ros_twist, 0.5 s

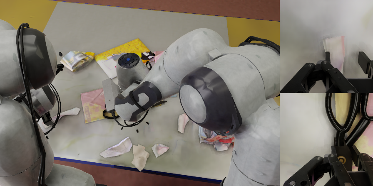R 399 96 18, 0 0 -100, 94 33 0, 31. L 308 438 19, -1 0 -100, 80 61 -1, 52. Camera -75 -4 968, 50 7 -86, 14 -99 0

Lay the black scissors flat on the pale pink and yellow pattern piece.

right_twist: {linear: {x: 0.000, y: 0.000, z: 0.026}, angular: {x: 0.00, y: 0.00, z: 0.00}}
right_gripper: {position: 0.000}
left_twist: {linear: {x: 0.000, y: 0.000, z: 0.000}, angular: {x: 0.00, y: 0.00, z: 0.00}}
left_gripper: {position: 0.052}
